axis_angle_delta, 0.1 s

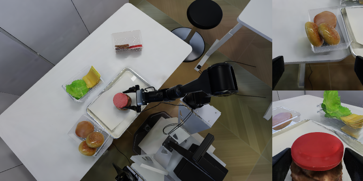R 276 -1 92, 67 69 -28, 72 -70 0, 76. L 95 289 168, 80 3 -61, 0 -100 -6, 100. Camera 161 42 759, 16 -18 -97, -73 -68 1

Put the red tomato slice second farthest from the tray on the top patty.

right position: -0.4 -0.1 -0.8; rotation: -0.71 0.70 0.12 1.1; gripper: 7.0
left position: 0.0 0.0 0.0
